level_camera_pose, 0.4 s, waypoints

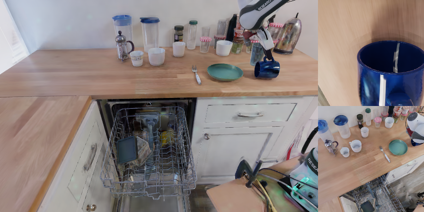R 543 354 861, 54 84 -9, 17 0 99, 20. Camera 470, -1 60 80, 100 2 0
R636589465554584491517500599020

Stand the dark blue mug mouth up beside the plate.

R641583465518598497517500599000
